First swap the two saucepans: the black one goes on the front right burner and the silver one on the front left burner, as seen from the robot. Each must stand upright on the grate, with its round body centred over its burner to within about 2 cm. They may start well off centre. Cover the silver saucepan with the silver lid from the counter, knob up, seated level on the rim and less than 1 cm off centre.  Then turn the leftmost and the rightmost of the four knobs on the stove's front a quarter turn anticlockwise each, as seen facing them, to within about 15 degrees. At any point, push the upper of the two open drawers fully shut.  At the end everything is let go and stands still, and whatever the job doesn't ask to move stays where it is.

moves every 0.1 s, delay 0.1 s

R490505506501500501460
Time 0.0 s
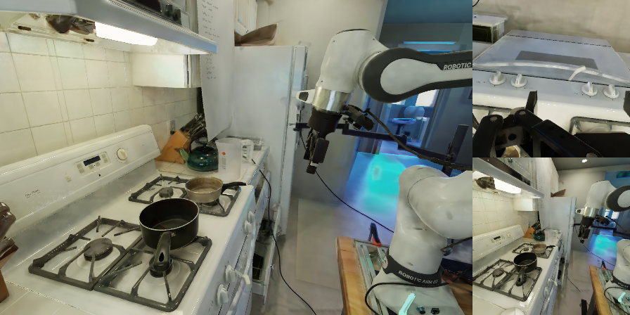C519 R553560407489599510483508402083e674501363

R480509512502501501460
R468515519503501502460
R461519525504501502466
R457521528505502502476
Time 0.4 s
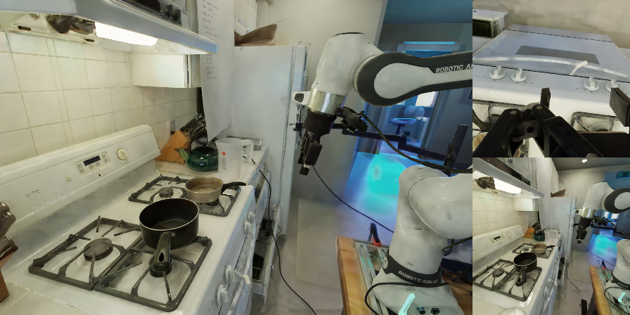C519 R546562409486598511483509402051e670498364

R467516523504502501486
R466515523504502501495
R463512525504502502500
R458512528505503502500
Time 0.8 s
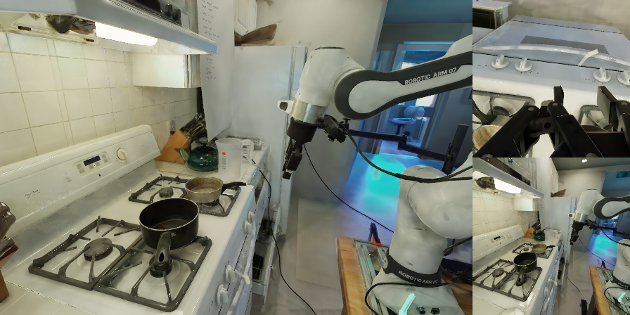C519 R538568414484598514483511402036e662492366

R466509523504503501500
R464511523504503501500
R461512525505502502500
R457513527505502503500
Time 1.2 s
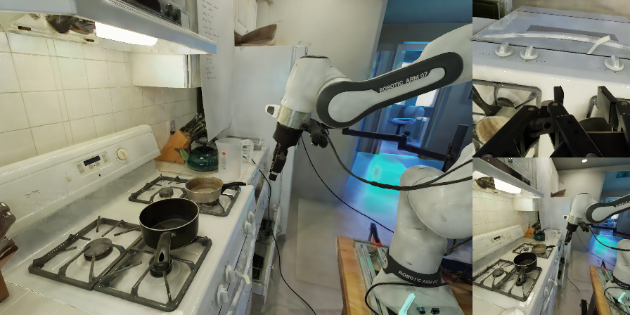C519 R529572420483597517481513403036e652487369

R465511522504502502500
R464512523504502501500
R460512525505502502500
R456513527506503503500
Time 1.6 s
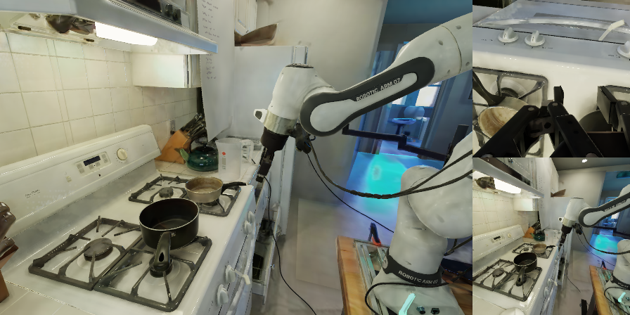C519 R519576426480596520480516403036e640484373

R464511522504502502500
R462513522504502502500
R459513524504502502500
R455514527505502503500
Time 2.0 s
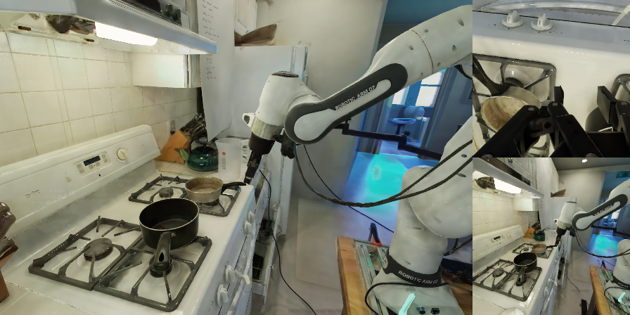C519 R510581432479595524479519404036e629482377

R463512522503502502500
R462513522503502502500
R459514524503502502500
R455515526504502503500
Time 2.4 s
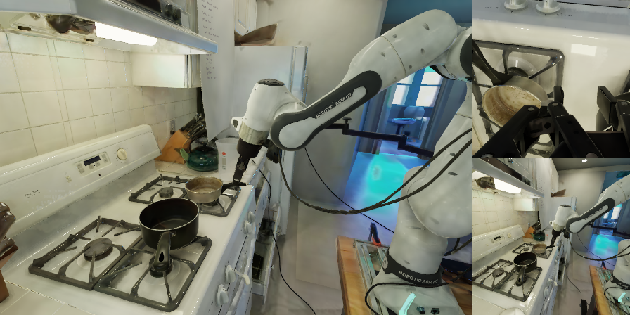C519 R502585437478594526478521405036e620482381

R462512521503501503500
R461514522502501502500
R459514523502501502500
R454515526503502503500
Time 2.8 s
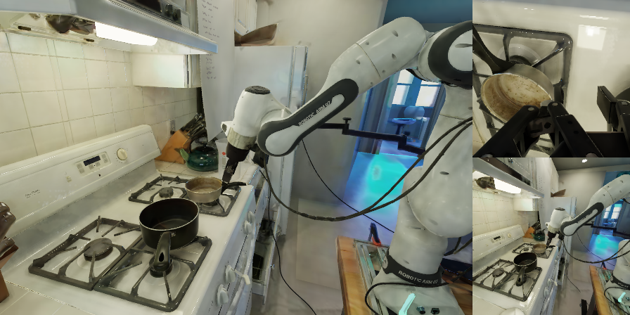C519 R492589442477593528477523405036e609484386

R462512521502501503500
R461514521
R462514521
R462512522
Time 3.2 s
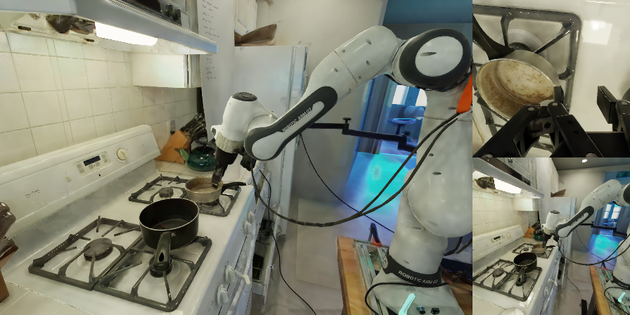C519 R482594447476593529477524406036e599487392

R468510519502501502500
R471508518502501502500
R475507516
R477505514
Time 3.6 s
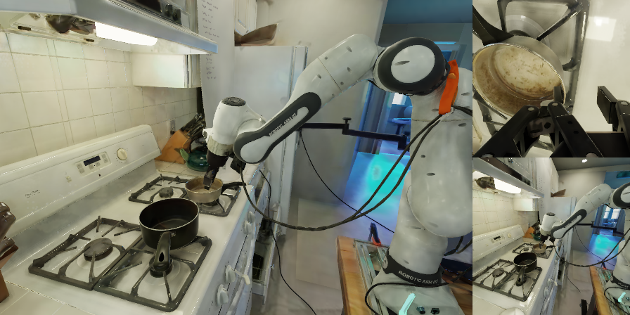C519 R475598451476592530477524406036e592490396

R480503513
R482503512
R485501511
R486501511
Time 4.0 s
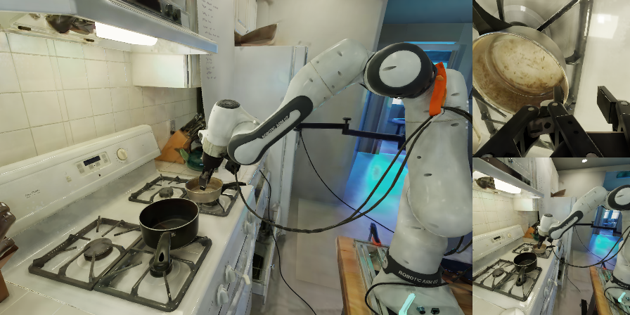C519 R472599453476592530477524406036e589492397

R486501510
R486502510
R489501509
R491500508
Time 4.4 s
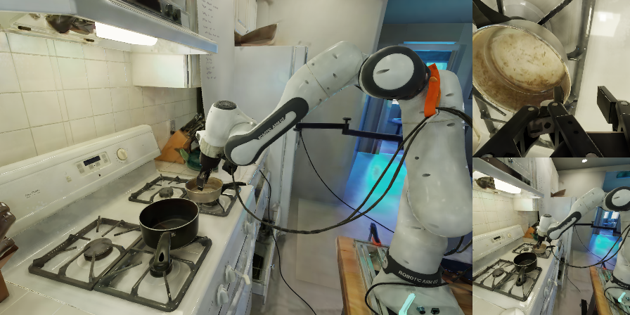C519 R470600454476592530476524406036e587494398

R493498507
R494497506
R494497506
R495497506
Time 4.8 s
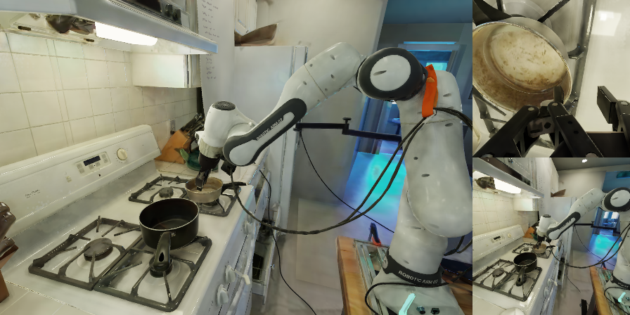C519 R469601455475592530476524406036e586494399

R496498505
R496499504
R497499503
R497499503
R497499503
R497499503
R497499503
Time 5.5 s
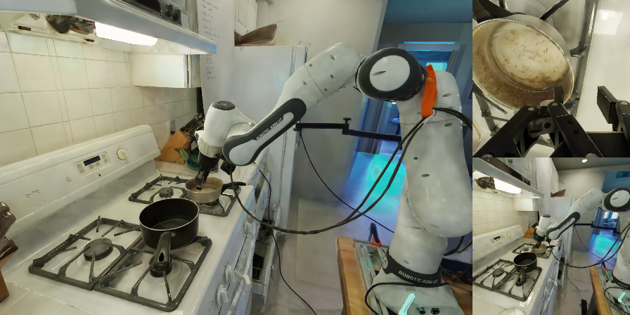C519 R468600455475592531476525406036e586494399

R497499503
R498500502
R498500501
hold
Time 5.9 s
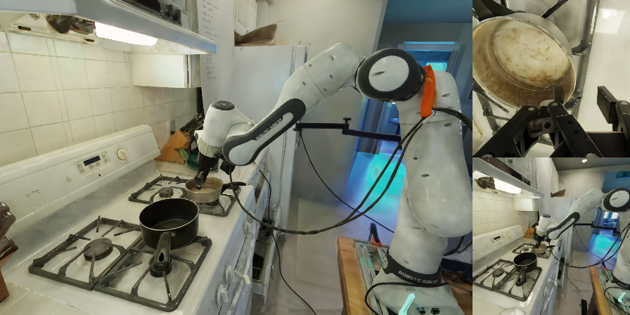C519 R468600456475592531476525406036e585495399

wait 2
R496507502
R492514504
R489525507499500500500
R487530509
R488527509
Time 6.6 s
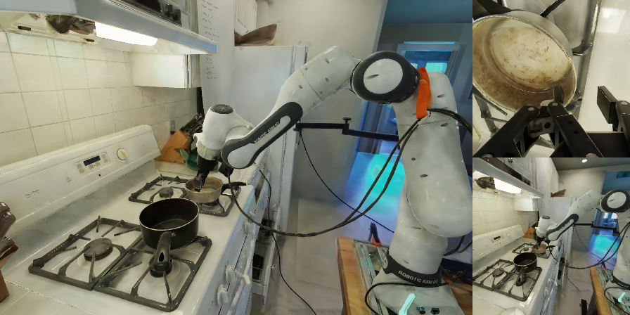C519 R466605457475592531476525406036e582497401

R489523509
R491519508
R492515506
R493512505
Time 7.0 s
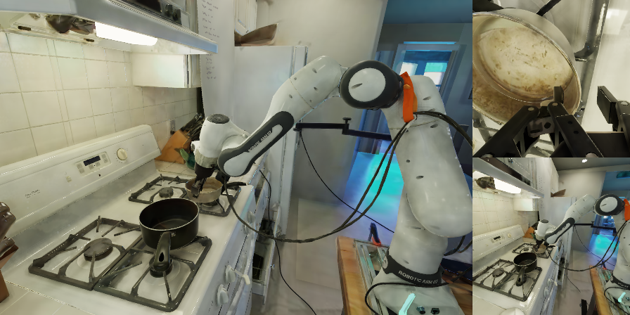C519 R464613460475592530476524406036e578501404

R494510504
R495509504
R496506503
R497505502
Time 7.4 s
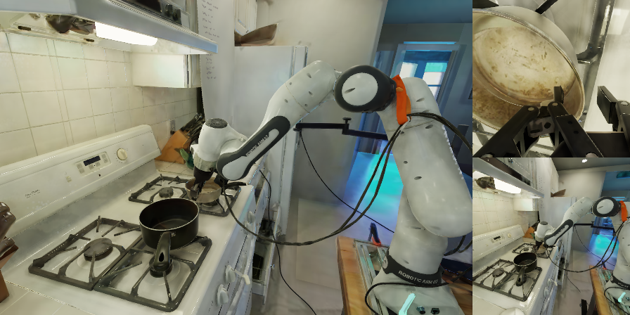C519 R463616461475592530476524406036e576503405

R497504502
R498501501501500500464
R499497500501500500464
R499496499500500500467
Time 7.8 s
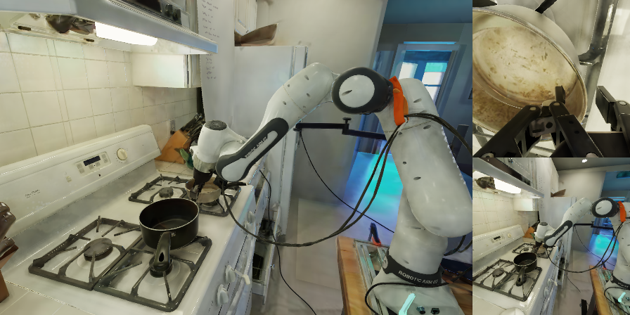C519 R462617461475592530476524406023e575504405

R500497498500501500477
R500497498500501499486
R501498498
R501498498
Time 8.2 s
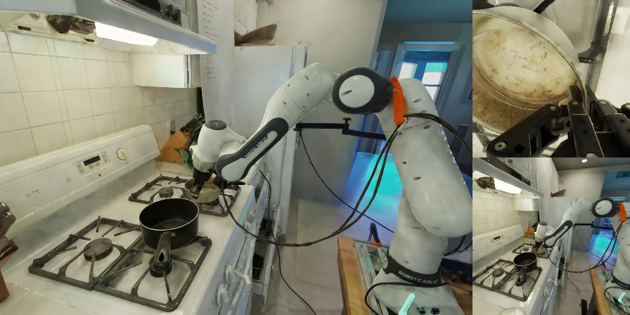C519 R462616462475592531475524406004e575504405

R501498498
R501498498
R501498498
R501498498
R501498498
R501498498
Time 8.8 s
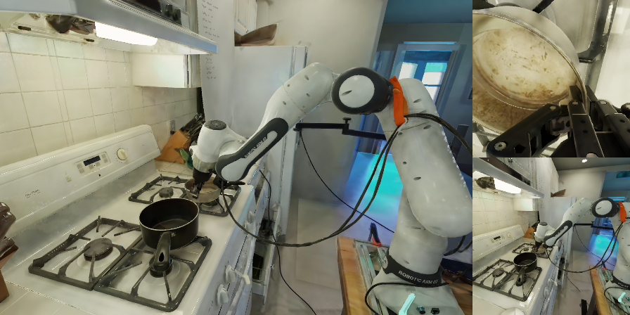C519 R462616461475592531475525406004e575504405

R501498499
R502498500
R502498501
R501499501
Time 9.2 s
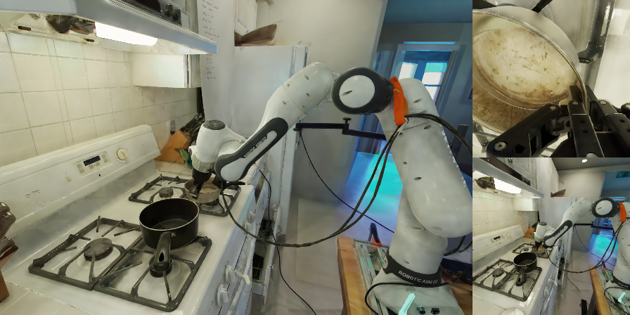C519 R462616461476592531475525406004e575504405

R502499501
R502499501
R501499501
R501499501
R502499501
R501499501
R501499501
R501499501
R501499501
R501499501
R501499501
R501499501
R499488501500499500496
R497477502
R482467508500492500496
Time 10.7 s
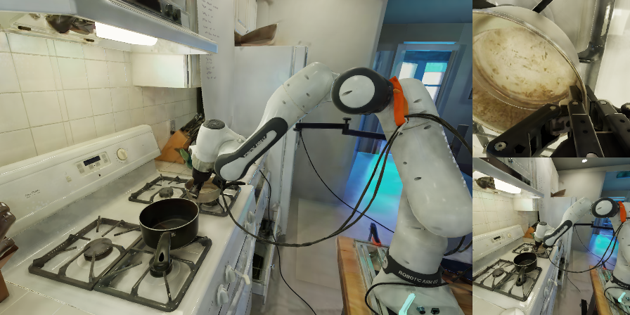C519 R462616461476592531474525407004e575504405

R468459513500485500496
R457467517500480501496
R452481521500477501496
R458496520500481501496
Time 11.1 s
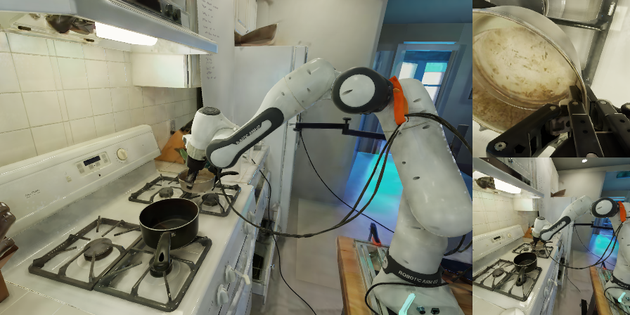C519 R455605464474592528485525404004e574505406

R457507521500479501496
R455510521500477501496
R453509521500474502496
R453506522499473502496
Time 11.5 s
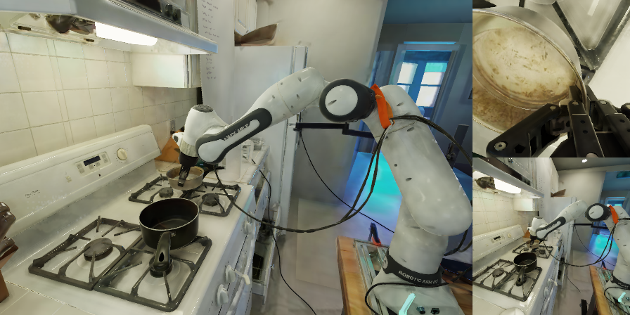C519 R443607468469593521508524403004e569514413

R454507522499473503496
R457507522499475503496
R465505519500481504496
R470508517500485504496
